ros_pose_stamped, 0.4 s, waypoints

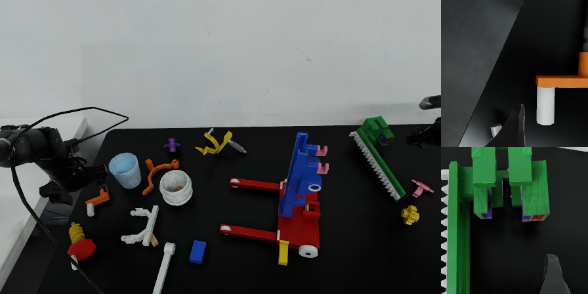R 524 -481 98, 57 8 -82, 15 -99 1, 42. L 404 380 73, 17 3 -98, 39 -92 4, 78. Camera 20 25 635, 68 3 -73, -1 -100 -4
right_pose: {position: {x: 0.5239, y: -0.4806, z: 0.0976}, orientation: {x: -0.951, y: -0.071, z: -0.301, w: 0.017}}
right_gripper: {position: 0.0421}
left_pose: {position: {x: 0.4043, y: 0.3797, z: 0.0725}, orientation: {x: 0.975, y: 0.202, z: 0.089, w: 0.003}}
left_gripper: {position: 0.0776}

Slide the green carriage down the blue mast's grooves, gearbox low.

right_pose: {position: {x: 0.5490, y: -0.4469, z: 0.1009}, orientation: {x: -0.949, y: -0.090, z: -0.302, w: 0.031}}
right_gripper: {position: 0.0428}
left_pose: {position: {x: 0.4042, y: 0.3797, z: 0.0726}, orientation: {x: 0.975, y: 0.202, z: 0.089, w: 0.003}}
left_gripper: {position: 0.0786}
